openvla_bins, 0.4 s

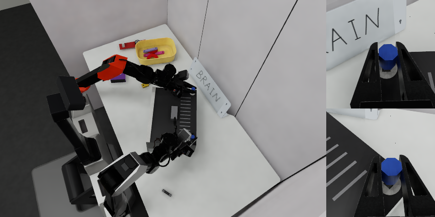R 130 132 1081, 72 -37 59, 65 65 -39, 18. L 148 -94 1215, 94 23 26, -8 86 -50, 17. Camera 1157, 0 -51 -86

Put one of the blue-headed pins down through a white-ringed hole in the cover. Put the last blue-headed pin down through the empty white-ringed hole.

128 133 136 128 128 128 0 127 132 135 128 128 128 8
